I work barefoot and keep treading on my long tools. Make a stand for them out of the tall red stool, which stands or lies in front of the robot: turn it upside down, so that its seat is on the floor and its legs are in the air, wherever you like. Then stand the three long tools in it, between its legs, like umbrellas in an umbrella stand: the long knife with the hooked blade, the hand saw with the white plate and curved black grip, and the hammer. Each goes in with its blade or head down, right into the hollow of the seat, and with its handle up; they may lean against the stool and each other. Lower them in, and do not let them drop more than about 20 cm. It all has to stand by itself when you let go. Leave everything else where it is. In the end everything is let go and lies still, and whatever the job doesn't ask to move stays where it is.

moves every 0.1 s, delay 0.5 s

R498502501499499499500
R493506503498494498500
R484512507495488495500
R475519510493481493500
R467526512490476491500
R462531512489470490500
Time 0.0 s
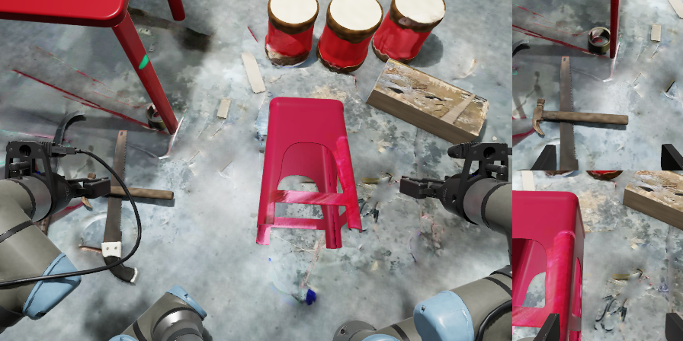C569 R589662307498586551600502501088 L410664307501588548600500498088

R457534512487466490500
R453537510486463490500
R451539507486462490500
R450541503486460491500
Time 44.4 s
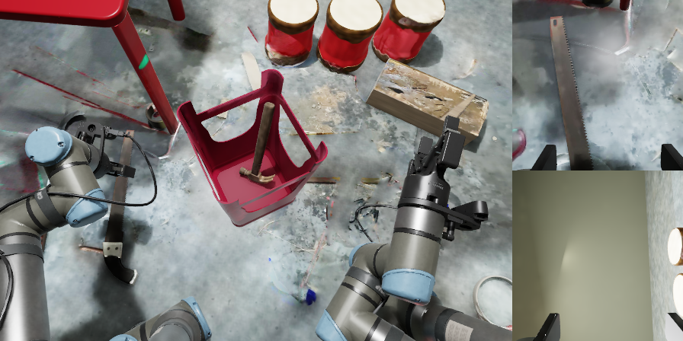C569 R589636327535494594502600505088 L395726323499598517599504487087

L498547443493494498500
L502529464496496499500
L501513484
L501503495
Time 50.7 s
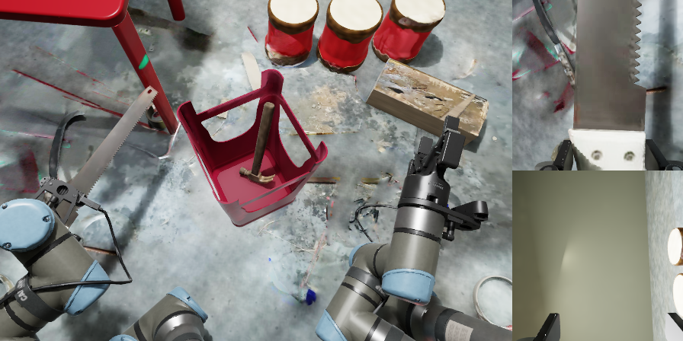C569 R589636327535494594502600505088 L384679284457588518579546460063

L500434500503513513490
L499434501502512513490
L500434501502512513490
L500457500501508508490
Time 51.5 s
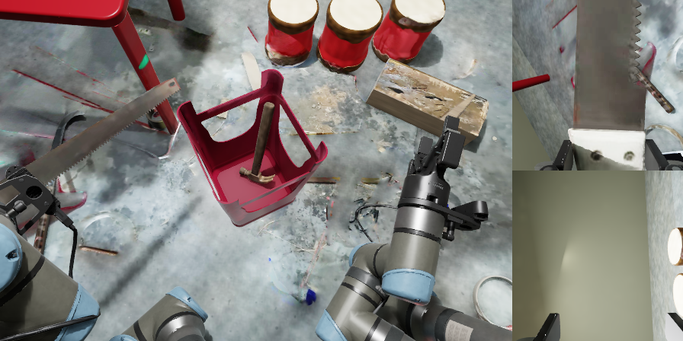C569 R589636327535494594502600505088 L383633284440570538544569443063

hold
hold
hold
L502497502500501501490
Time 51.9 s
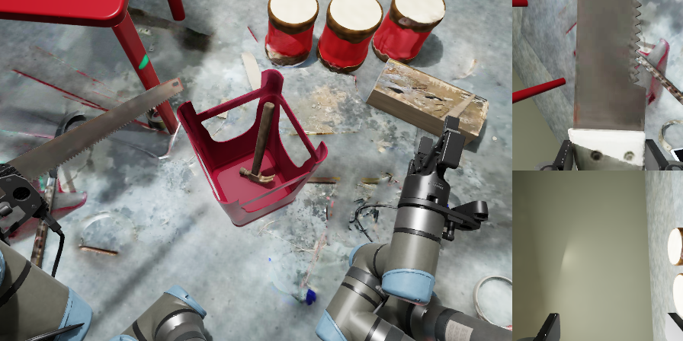C569 R589636327535494594502600505088 L383629285439569540541570442063

L505491509500505503490
L510482519499512506490
L516473529499519509490
L523465538499525512490
L531458545499530515490
L540452549499533518490
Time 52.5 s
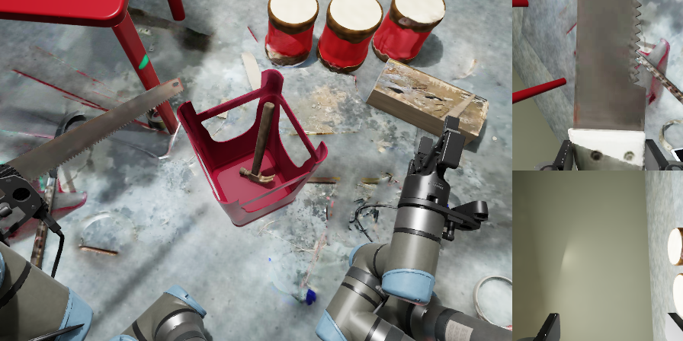C569 R589636327535494594502600505088 L384627285439568541539571441063

L550446551500536521490
L559442551502538524490
L567439549503540527490
L576438544505540529490
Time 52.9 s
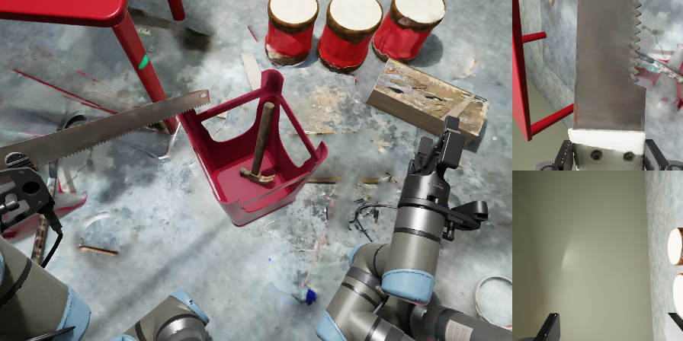C569 R589636327535494594502600505088 L391616297444560557511573433063

L582436538507539530490
L587438530510537530490
L588439521512535530490
L589443512514532529490
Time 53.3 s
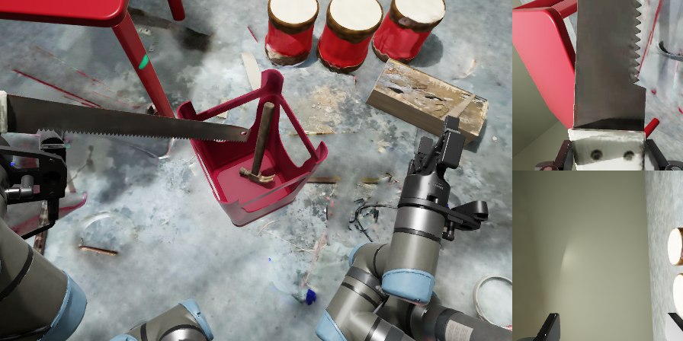C569 R589636327535494594502600505088 L410596316461546580460570441063

L585447505515529528490
L581453498516526525490
L572458493516523523490
L563464489515519519490
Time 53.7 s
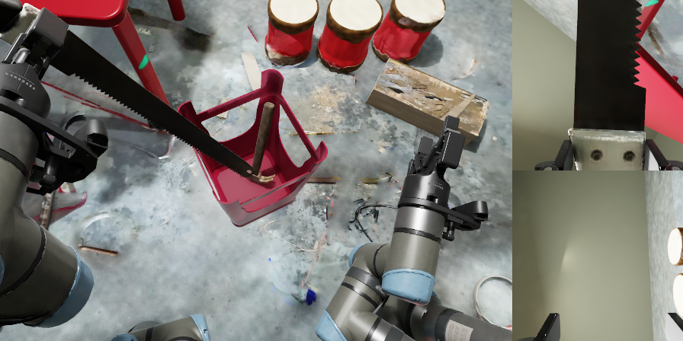C569 R589636327535494594502600505088 L441573328490527596416549477063

L551471489513515515490
L539479490510511511490
L524487494506507507490
L511495497503503503490
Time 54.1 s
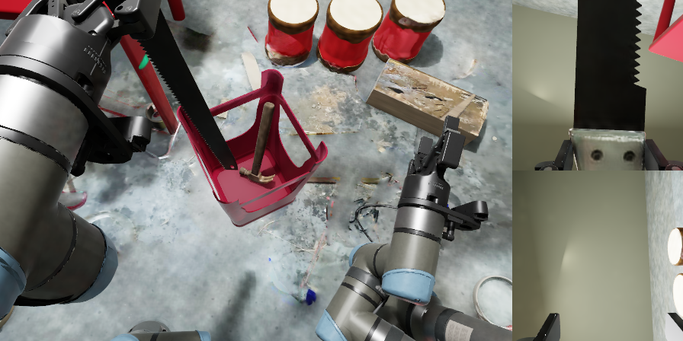C569 R589636327535494594502600505088 L470555328517509598403519515063

L503499500
hold
hold
hold
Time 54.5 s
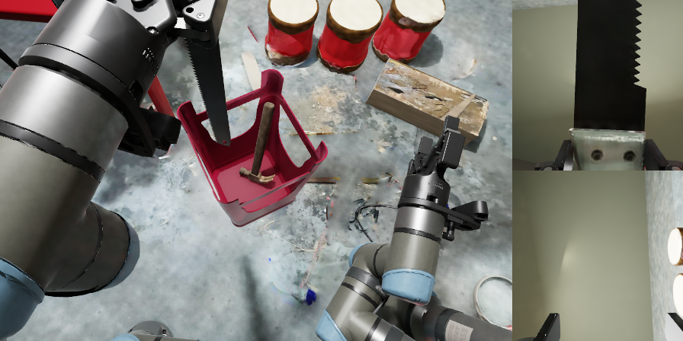C569 R589636327535494594502600505088 L485547325531500595405500531063

L500504503
L499514512499500499490
L498530525
L496547538498500498490
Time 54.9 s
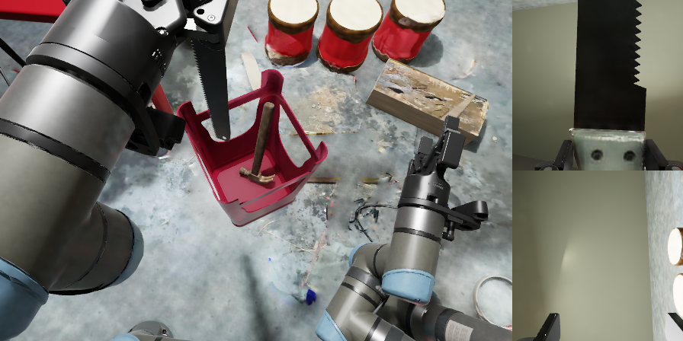C569 R589636327535494594502600505088 L486547325532500595405500532063

L494562546498500497490
L491576549497500496490
L487588548497500496490
L483598543497500496490
L480605536497500496490
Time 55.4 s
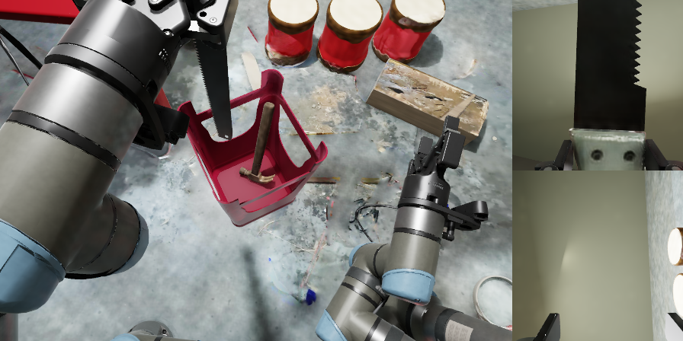C569 R589636327535494594502600505088 L485555332532500595405501532063

L479608526496500496490
L478606515496500496490
L479602504497500495490
L480595495497500495490
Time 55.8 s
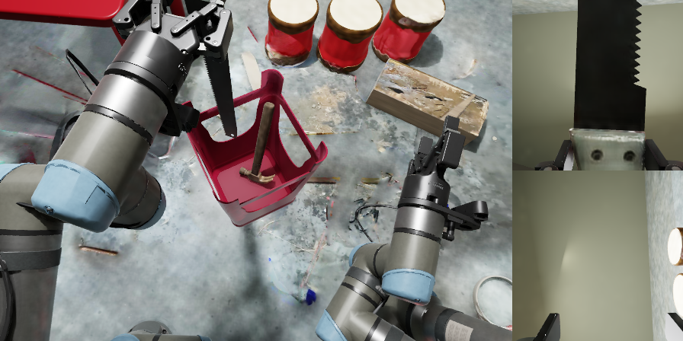C569 R589636327535494594502600505088 L481585349532501595405507532063

L484585488497500496490
L486572484497500497490
L490558483498500497490
L493543485499500497490
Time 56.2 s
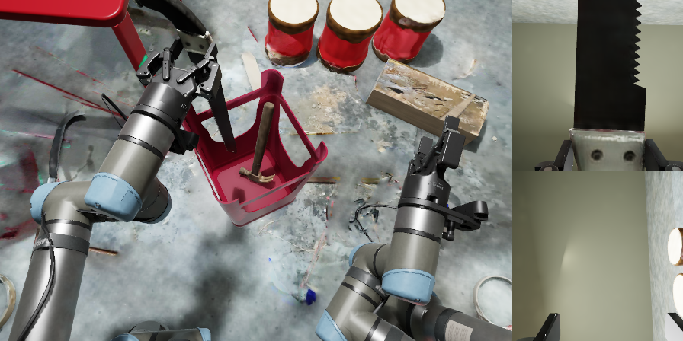C569 R589636327535494594502600505088 L473623355532504595406513531063

L496526490
L498512495
L499503499
hold
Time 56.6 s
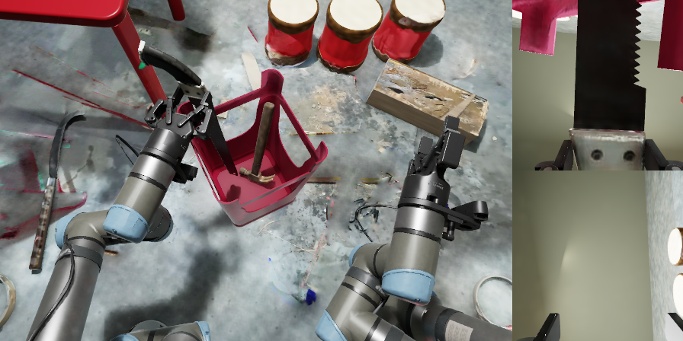C569 R589636327535494594502600505088 L468650350532505595407519531063

hold
hold
L500501500499500500525
L500501500499500500525
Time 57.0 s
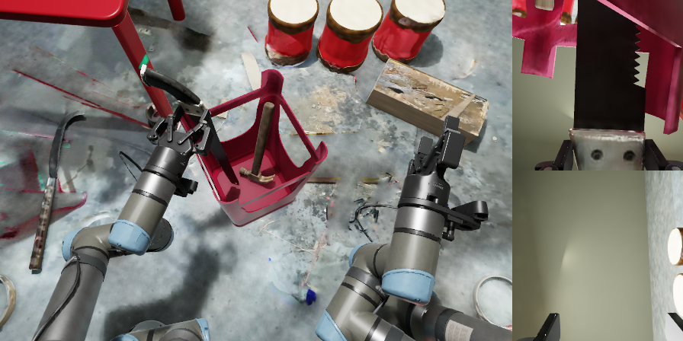C569 R589636327535494594502600505088 L467656348532505594407520531062

L500500500499500500525
L500499500500500500520
L500499500500500500508
hold
hold
